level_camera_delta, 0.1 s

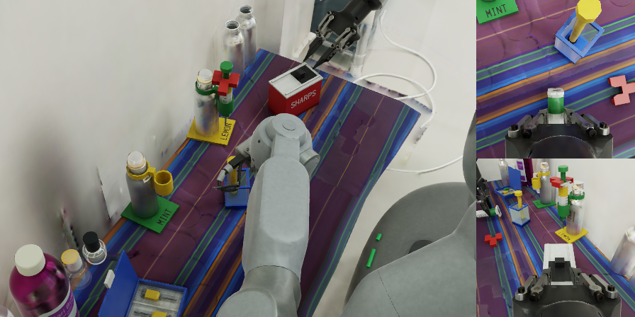R 164 950 1037, -66 58 -48, -60 -1 80, 30. L 52 1032 637, -5 100 7, 73 -1 68, 25. Camera 1068, 0 78 62, 100 0 0

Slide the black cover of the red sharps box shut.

R500500500500500500501 L498506500498501499475
